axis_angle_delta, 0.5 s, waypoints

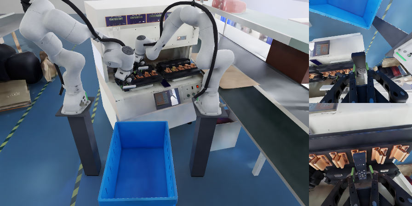R 404 63 82, 29 15 -94, -46 89 -1, 52. L 25 128 147, 43 20 -88, -43 90 0, 35. Camera -1183 -102 800, 83 1 -55, 1 -100 0

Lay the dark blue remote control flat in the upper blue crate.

right position: 0.1 0.1 0.0; rotation: 0.51 0.24 -0.83 0.5; gripper: 0.0
left position: -5.5 -1.1 -2.6; rotation: 0.05 0.01 1.00 5.8; gripper: 0.0
